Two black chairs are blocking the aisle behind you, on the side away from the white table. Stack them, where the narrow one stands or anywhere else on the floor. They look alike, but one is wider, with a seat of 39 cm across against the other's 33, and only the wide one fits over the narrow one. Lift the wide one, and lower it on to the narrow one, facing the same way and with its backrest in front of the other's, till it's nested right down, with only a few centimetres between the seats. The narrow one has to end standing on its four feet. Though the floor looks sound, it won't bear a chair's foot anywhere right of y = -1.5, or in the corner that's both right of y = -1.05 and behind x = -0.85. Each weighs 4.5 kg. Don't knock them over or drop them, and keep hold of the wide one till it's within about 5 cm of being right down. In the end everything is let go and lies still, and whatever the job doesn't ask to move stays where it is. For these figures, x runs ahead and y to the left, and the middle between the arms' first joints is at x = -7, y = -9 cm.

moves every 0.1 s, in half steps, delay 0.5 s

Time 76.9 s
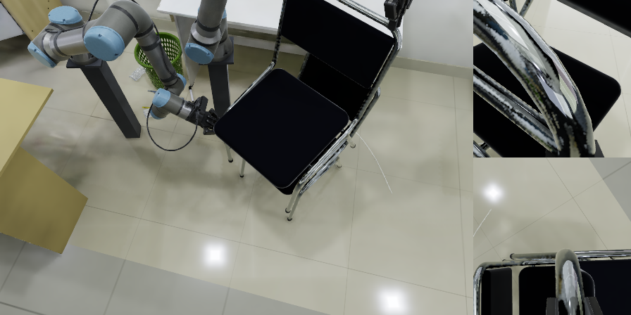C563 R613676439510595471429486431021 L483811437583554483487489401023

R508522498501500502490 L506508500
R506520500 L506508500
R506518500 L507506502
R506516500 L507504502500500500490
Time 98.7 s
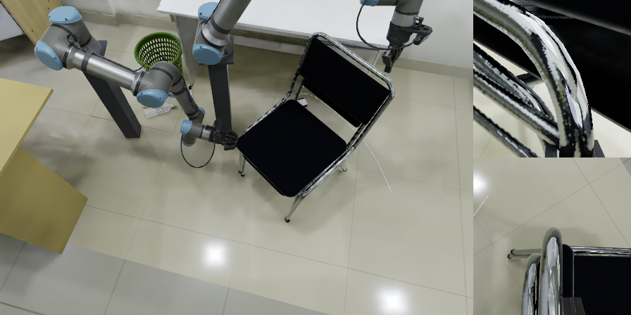C563 R638745459501594466430477432000 L502876455595524482487478403024

L443418440521514586490
L442426429525516599490
L445418426518516584490
L446428422521518594490
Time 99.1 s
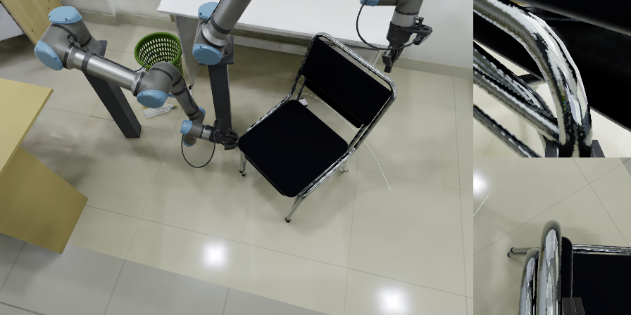C563 R638745459501594466430477432000 L503875456595525482487478403024

L444428416523518602490
L441430419519518588490
L449436413523520602482
L436440425522518596490
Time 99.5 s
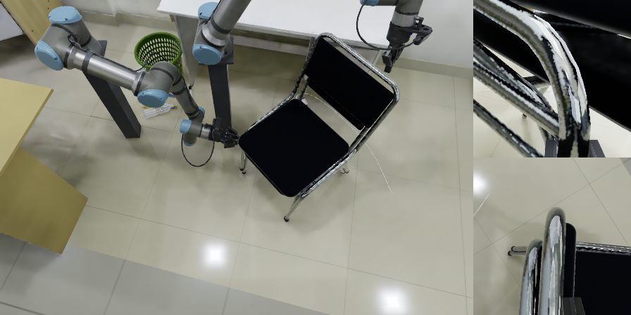C563 R638745459501594466430477432000 L503874458597520483488478403024

L425466422525520605500
L421466436523518591500
L437484477510508543500
L487510498502500508500
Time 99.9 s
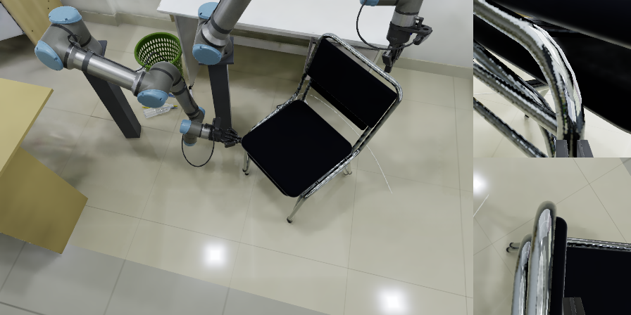C563 R638745459501594466430477432000 L503873458597520484488478403010

L494512500
L492514500
L492512500
L494512500
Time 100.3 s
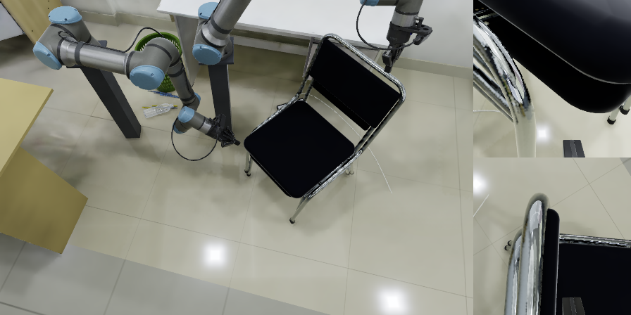C563 R638745459501594466430477432000 L497864449580557480488482402000

R499490502500500500514 L484512503501502502514
R498480507500500500513 L474508505501500502513
R498470509500500500530 L467504508500500500530
R499464511499500498518 L467502510500500500518
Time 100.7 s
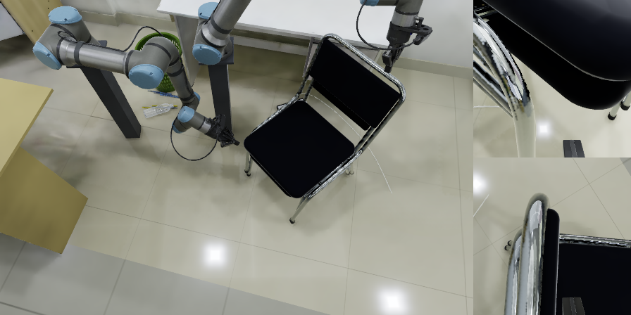C563 R638745459501594466430477432000 L496864448579558481489482402000

R501464510499500498517 L471498506500500500516
R500472508499500498509 L476500505
R500472508500500500517 L479498506500500500517
R498472509500500500517 L478496504499500498517
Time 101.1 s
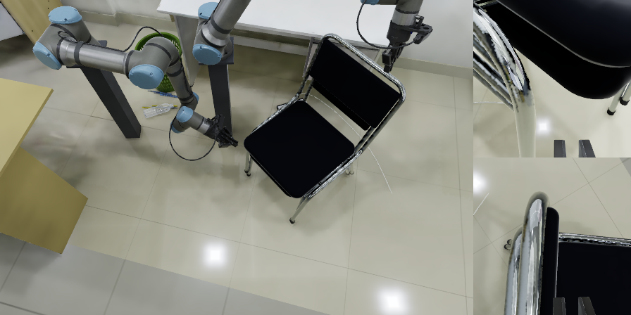C563 R638744459501594466430476432013 L493865449578559480489483402013

R498468509500500500517 L475496507500500500517
R498472509 L478498509
R500474506 L479498506
R500478506 L485498504
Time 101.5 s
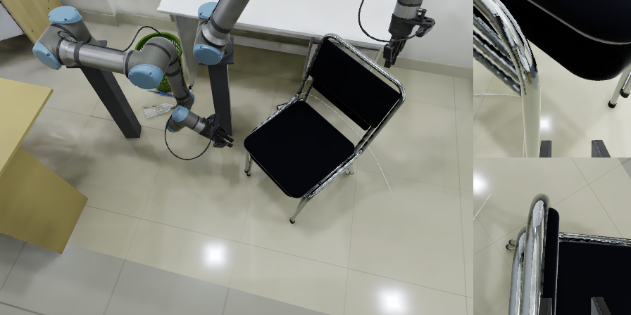C563 R638739461501594466430477432030 L487866450578560481489483402031

R499478504499500498513 L485498504499500498513
R500480506499500498513 L487498504499500498513
R499480504499500498513 L484500503500500500512
R499482504 L484504503
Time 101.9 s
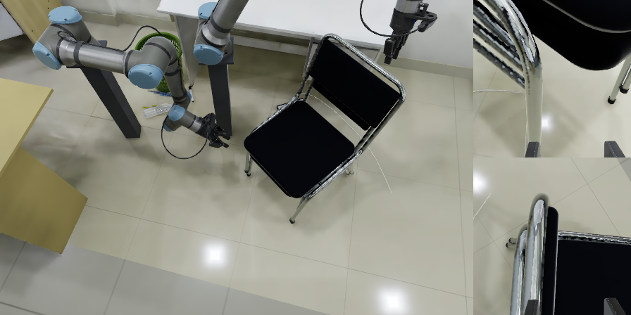C563 R638735463501594466430476432047 L483865451578560481489483402048

R499482502 L486502502
R499484504 L490498503
R499484502 L490500503
R499486502 L490498503
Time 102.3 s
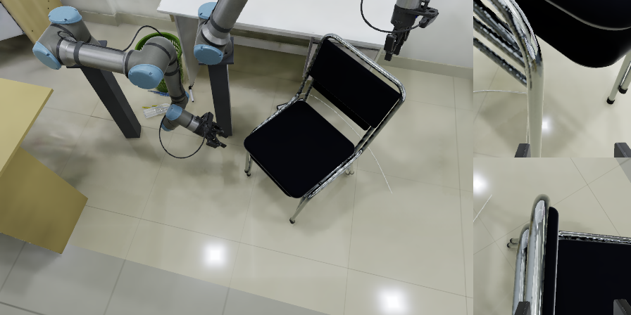C563 R638732464501594466430477432060 L481865452578559480489482402061

R501486502 L492498502
R501488502 L492500502
R501490502 L496498501
R498490501 L496500501
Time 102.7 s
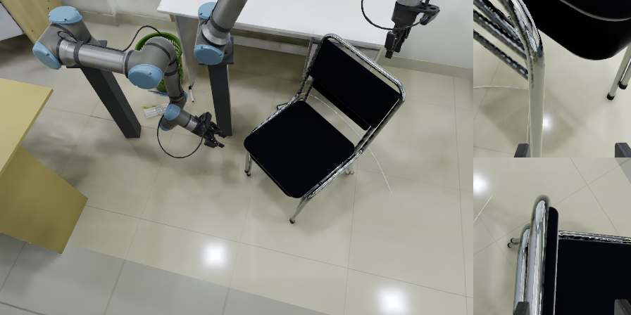C563 R638730464502594466430477432060 L478865452578559481489483402061

R499490502 L494500502
R499488502 L494500502
R499490502 L492500502
R500488500 L494500502
